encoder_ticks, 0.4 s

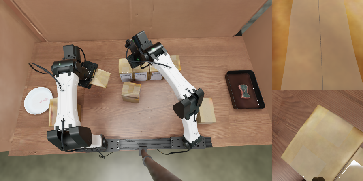R joints 31 126 130 -65 -16 1, 439 67 225, 31 47 -83, 59 -78 -22, 0. L joints 7 93 95 -75 9 -63, 351 267 235, 31 -14 -94, 88 -35 33, 81. Camera 34 43 908, 32 0 -95, -3 -100 -1
2406,3479,3528,1310,1867,2059,0,2129,3109,3127,1194,2150,1336,81

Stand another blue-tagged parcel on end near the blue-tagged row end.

2406,3479,3528,1310,1867,2059,0,2177,3358,3347,1085,2276,1250,67
